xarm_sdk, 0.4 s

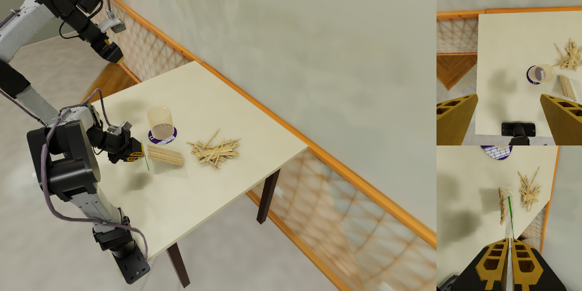R 181 -37 130, 65 -27 -72, 67 -26 70, 1. L 280 278 311, 48 2 -87, 1 -100 -2, 94. Camera 54 -627 800, 39 52 -76, 79 -61 -1
right.set_servo_cartesian([180.8, -36.7, 129.8, 135.7, 0.4, 68.1])
right.set_gripper_position(12)
left.set_servo_cartesian([280.3, 278.3, 310.9, -178.9, -29.0, 0.0])
left.set_gripper_position(850)

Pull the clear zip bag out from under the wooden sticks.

right.set_servo_cartesian([149.1, -27.1, 86.2, 135.6, 1.3, 68.1])
right.set_gripper_position(0)
left.set_servo_cartesian([280.3, 278.3, 311.0, -179.0, -29.0, 0.0])
